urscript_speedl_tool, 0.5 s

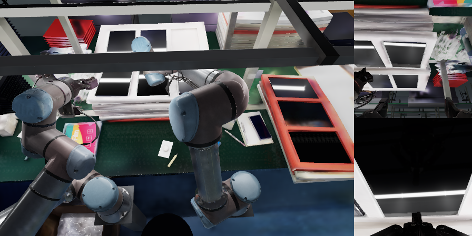R -125 750 852, 5 82 57, -100 2 6, 0. L -361 549 542, -4 54 84, -100 -1 -5, 87. Camera 972, 0 83 56, 100 -1 0

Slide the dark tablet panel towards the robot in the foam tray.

speedl(in_tool([-0.046, 0.000, 0.036, -0.05, 0.21, -0.08]), a=5) # right
rq_move(255) # right
speedl(in_tool([0.000, 0.000, 0.000, 0.00, 0.00, 0.00]), a=5) # left
rq_move(1) # left
